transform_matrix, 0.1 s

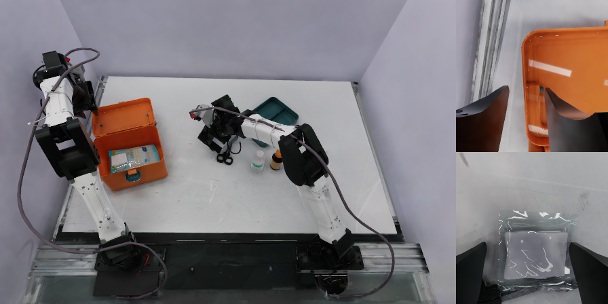R 444 50 25, 38 48 -79, 88 -44 16, 85. L 468 496 140, 45 7 -89, 27 -96 6, 38. Camera -185 39 940, 52 -3 -85, -1 -100 3
right matrix: 0.268 0.883 0.384 0.444 0.758 -0.439 0.482 0.050 0.594 0.162 -0.788 0.025; gripper: 0.085
left matrix: 0.853 0.267 0.448 0.468 0.264 -0.962 0.071 0.496 0.450 0.057 -0.891 0.140; gripper: 0.038

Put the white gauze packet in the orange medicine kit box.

right matrix: 0.274 0.880 0.387 0.455 0.762 -0.444 0.471 0.040 0.587 0.166 -0.793 0.030; gripper: 0.086
left matrix: 0.853 0.267 0.448 0.468 0.263 -0.962 0.071 0.496 0.450 0.057 -0.891 0.141
